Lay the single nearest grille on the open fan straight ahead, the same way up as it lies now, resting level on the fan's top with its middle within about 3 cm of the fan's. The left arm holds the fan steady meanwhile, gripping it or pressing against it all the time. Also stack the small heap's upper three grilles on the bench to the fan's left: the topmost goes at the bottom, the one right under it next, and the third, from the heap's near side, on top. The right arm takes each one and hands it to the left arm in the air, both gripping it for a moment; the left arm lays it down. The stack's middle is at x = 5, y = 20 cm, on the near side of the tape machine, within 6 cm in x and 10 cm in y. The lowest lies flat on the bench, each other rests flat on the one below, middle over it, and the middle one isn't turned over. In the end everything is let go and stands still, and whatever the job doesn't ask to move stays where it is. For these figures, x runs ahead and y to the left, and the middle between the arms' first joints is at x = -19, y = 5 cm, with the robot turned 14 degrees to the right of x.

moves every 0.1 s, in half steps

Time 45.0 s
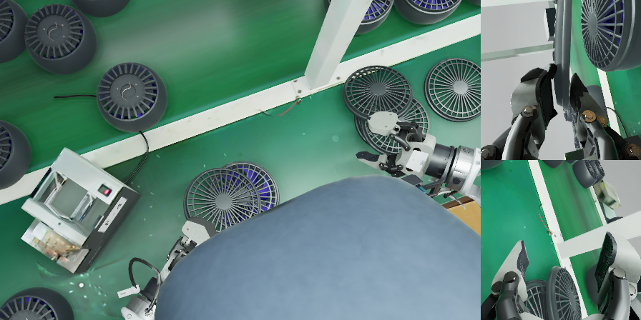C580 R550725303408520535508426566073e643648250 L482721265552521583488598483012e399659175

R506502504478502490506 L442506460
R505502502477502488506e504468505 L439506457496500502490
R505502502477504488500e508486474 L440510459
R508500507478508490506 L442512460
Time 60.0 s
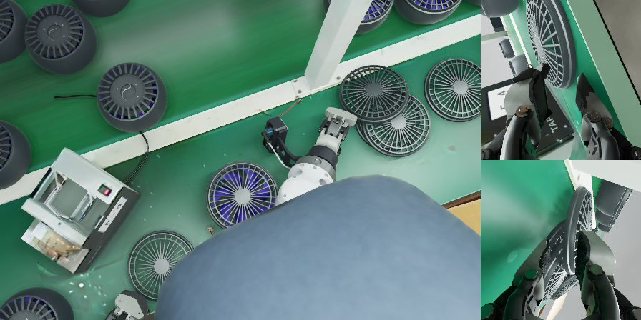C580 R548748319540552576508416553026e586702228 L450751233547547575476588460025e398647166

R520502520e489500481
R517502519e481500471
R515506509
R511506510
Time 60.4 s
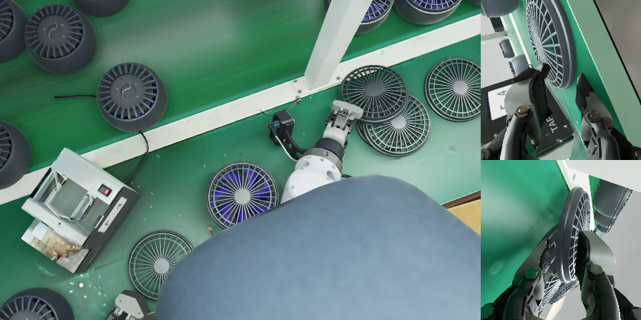C580 R551749323540551576508416553026e585702225 L450751233547547575476588460025e398647166

R512504512e485500487
R513502514e484500485
R509504505498502501492
R503500501500502500492
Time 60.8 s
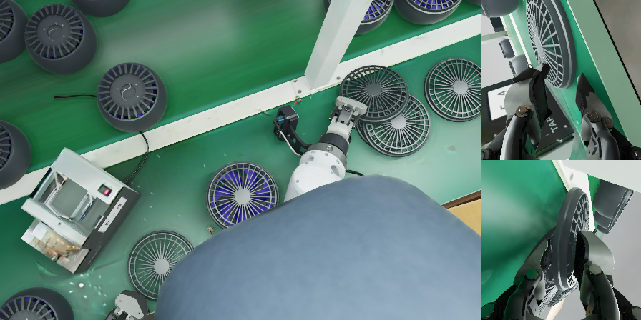C580 R553749325540551576508416553024e583702224 L450751233547547575476588460025e398647166

R500500500500500500485
R500500500500500500486
R500500500500500500487
R500502500500500500492
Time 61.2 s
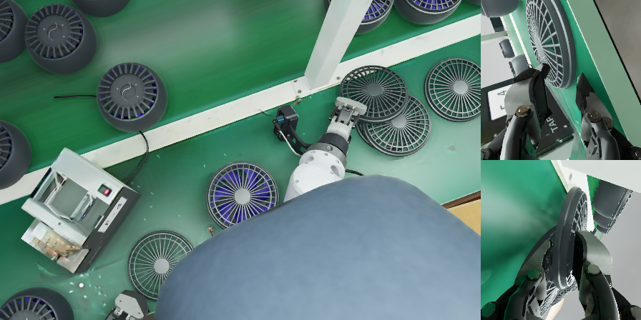C580 R553749325541551576508415553020e583702224 L450751233547547575476588460025e398647166

R500502500500500500492
R499502498498500501492
hold
R499494498
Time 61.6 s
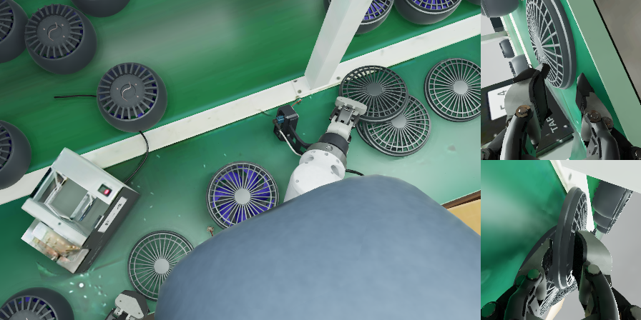C580 R553749325540551576507416553020e583702223 L450751233547547575476588460025e398647166

R501486497
R503478492505500498490
R506474489509498496488
R506468484516494493489e521492478
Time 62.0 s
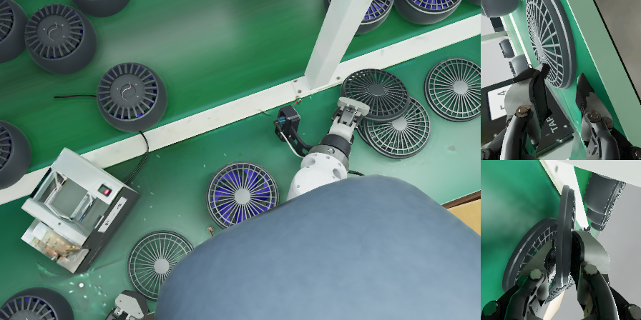C580 R554743324541546579505413548014e585702222 L450751233547547575476588460025e398647166

R508462483523494492490e528490479
R508464479523492492491
R509460481524492489495
R508468483518494492495
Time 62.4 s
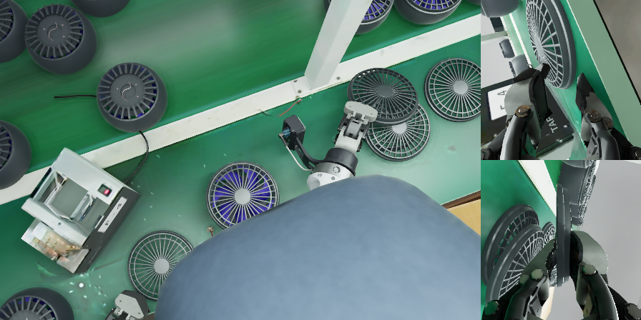C580 R555736321539530587498406534012e590700219 L450751233547547575476588460025e398647166

R503478488513496494495
R502488495507498497490e518498510
R501496497e512500512
hold
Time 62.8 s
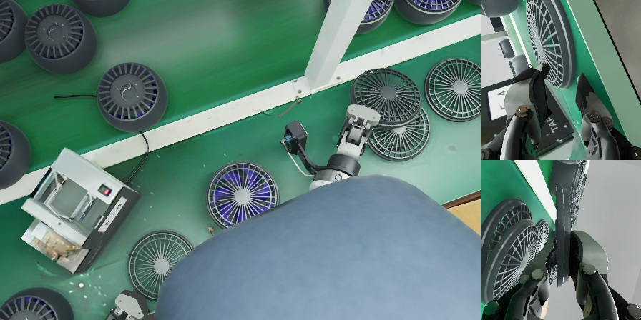C580 R556734319539526588495405530012e594699219 L450751233547547575476588460025e398647166

hold
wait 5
R497498493502492504490
R495494485502486505490
R493492470501474508490
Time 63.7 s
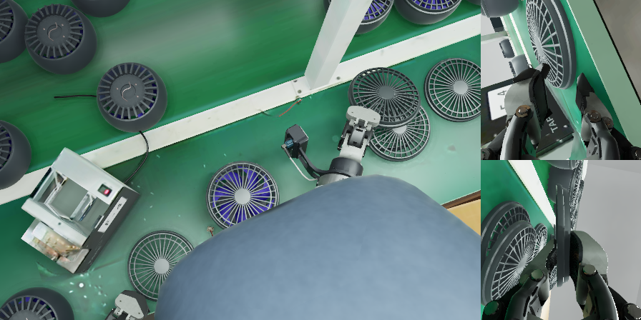C580 R554732318531525592497404527012e599697219 L450751233547547575476588460025e398647166

R492490462502466510490
R494488459504464509490e600450507
R494490459504462509490e599444521
R491488460503460507490
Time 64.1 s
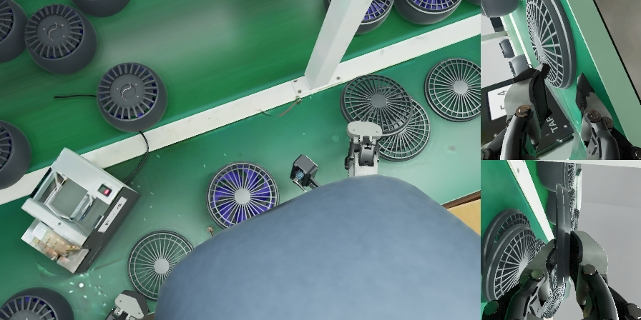C580 R552730312509523597499403524012e614689219 L450751233547547575476588460025e398647166

R494490459501462508490
R493492461502464510490
R495492465504464509490e568438548
R494492468503462507490e560438556 L500484500
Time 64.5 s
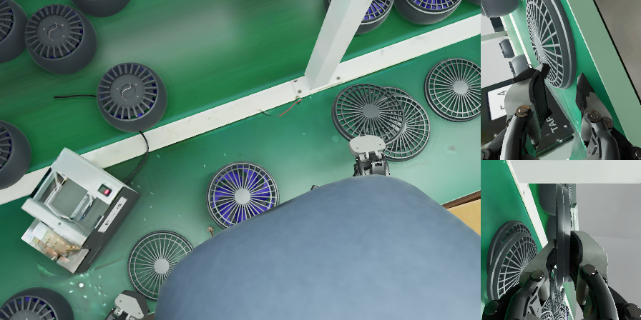C580 R550727304479520596502402521012e630676226 L450750233547547575476588460025e397646166

R490492469503460507490 L500466500
R493494470503464507490 L501444502500500500509
R495496474503466507490 L504432505502500499509
R498500481502476504490 L502448505502500499506
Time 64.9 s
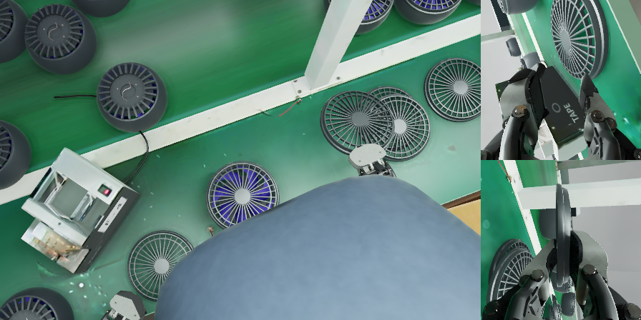C580 R548724299455515588505402519012e637666235 L450740233548546575476589461032e396638166

R498502486502478504490 L513454518507500497507
R492498482501474508490 L520450535513500494506
R496500486502476505490 L519454533511500495500
R495500489503478503490 L523460540513500494506
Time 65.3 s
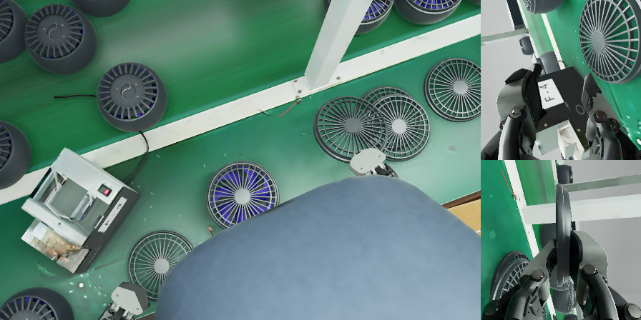C580 R546724295441511580507402518012e640662241 L454731238549539578479592467039e395635166

R493500490502478505490e507484515 L529460549516502491506
R493500490503476507490e505486511 L534456557519502489500
R497500493505476506490 L538460555517500490506
R495500494504474505490 L544462555517500490505
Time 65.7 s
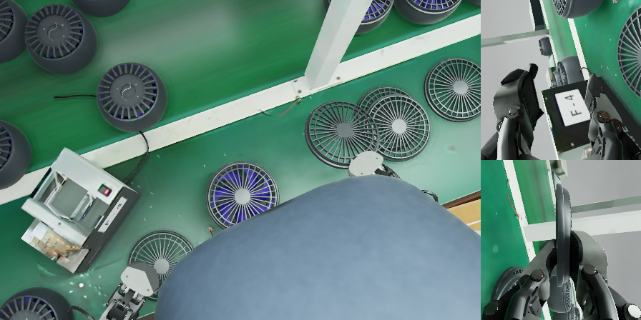C580 R544723293427505569509402518012e640659244 L460723248552527581485596477046e396640166

R493500494502476505490 L543466551516500493500
R491500495503476507490 L547474547511500495500
R491500495503476507490e497502503 L556480545508500494500
R493500499505478506490e499504498 L557478542508500494500
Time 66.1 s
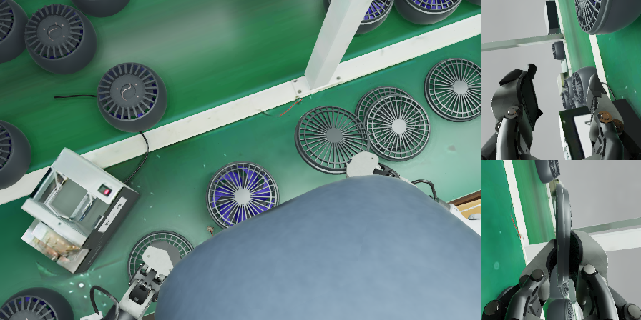C580 R542723291416500555512402518012e640658248 L470719257552519583489598484048e397649168

R494500501505480506490 L558484540505500498500
R488500499503476507490 L563490537
R489500500503476507490 L567490536e526558504
R490500502505478506490e493520490 L567490536e528560505
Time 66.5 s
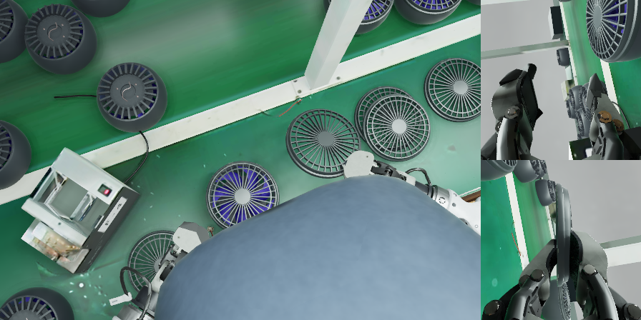C580 R540722290408494539514403518012e639660250 L483718264552518583488598486048e401659170

R488500503505478506490e492528482 L568492533
R489500505503480507490 L568494533
R489502505503478507490 L568492533
R485500507504478509490 L568494533
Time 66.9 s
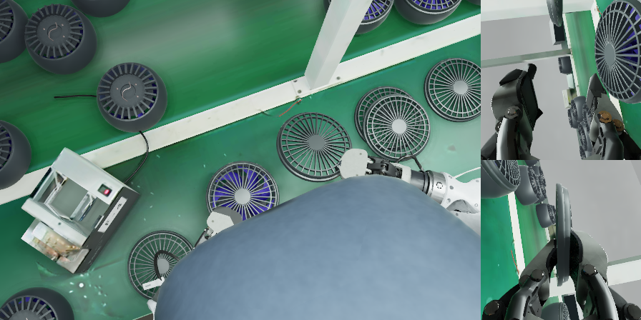C580 R538722290404489525516403519012e637665249 L494717269552518583489598486048e407669172

R485502507503480507490e478542486 L562494531
R489502505502488505490e483534477 L540496521
R495500509502492505490 L532498516
R494502501500490504490 L530500517e511520530
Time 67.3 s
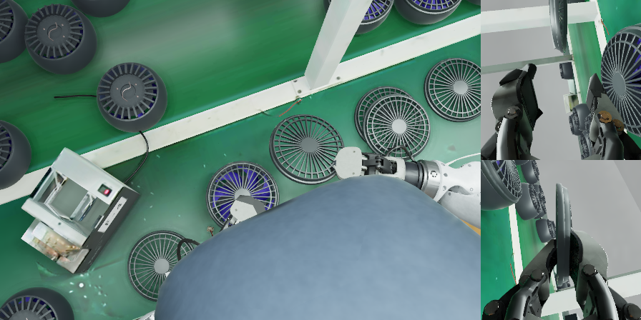C580 R536722290402484512518404519012e634671247 L504717274552518583490598486048e412677176

R494500505502490504490 L532496516e511520534
R494500501502492504490e484524485 L526498514
R495502502501494502490e486524480 L522500510
R497502503499496503490 L518498510
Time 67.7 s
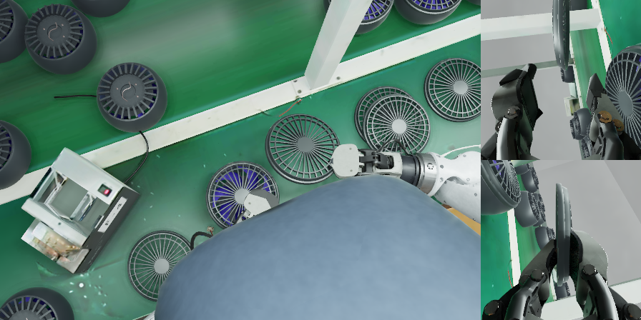C580 R535722290402482506519404520012e631675246 L509717276553517583490598486048e414681181

R498502501 L515498509
R496500502501498502490 L512498508e499504527
R497500499501496502490 L511500506e497502528
R498502501501494502490 L512498508
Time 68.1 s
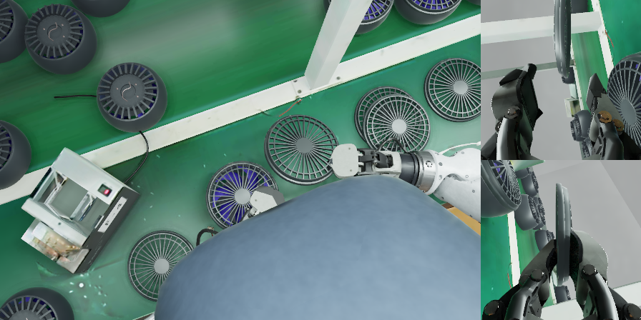C580 R534722290402481504519404520012e630676245 L512717277553517583490598486048e415682184

R498502501e488516488 L511498506
Re491514484 L504500505
hold
hold
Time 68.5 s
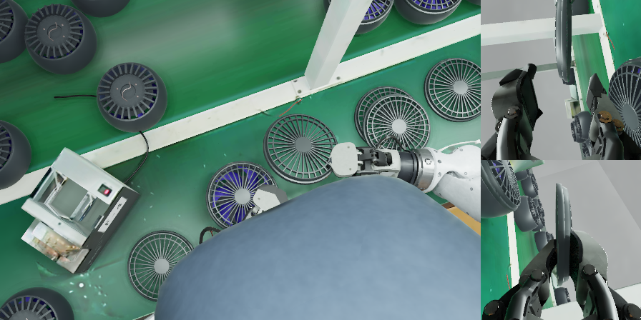C580 R534722291402481503520404519012e629678244 L513717278553517583490598486048e416682185

hold
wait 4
L507502515497500499495
L513504529495500498495
L516502535495500498491
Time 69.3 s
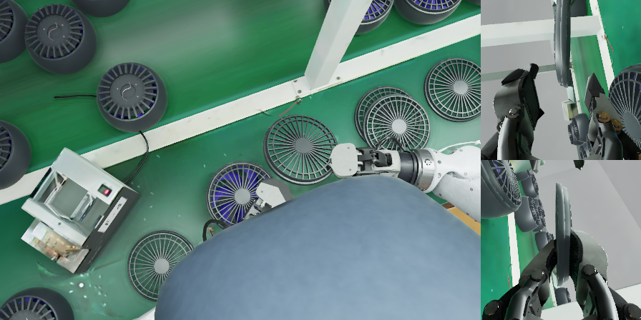C580 R534722290402481503519404520012e629678244 L514718281553519583490598483043e417684187

L514502531496500500493
L509500520
L507500516500500500494e502502523
L507504515498500501494e502502523
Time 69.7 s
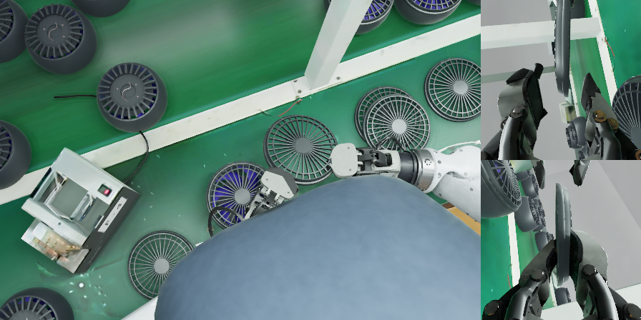C580 R534722290402481503519404520012e629678244 L516718286553521582490598481035e419685191

L509502516
L506500508
L504500509500500500495
L505502511500500500495
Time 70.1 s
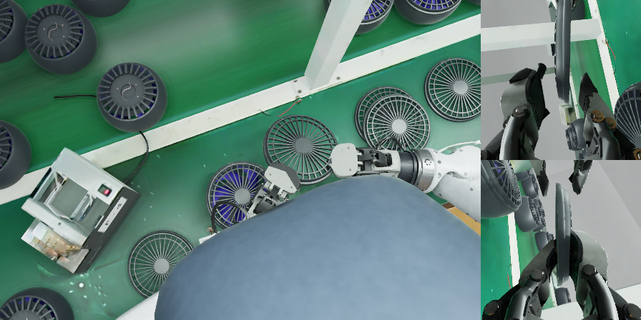C580 R534722290402481503519404520012e629678244 L518719288553522582490598481030e420686193

L508502512
L504502509
L502500504500500500492
L499500503500500500492
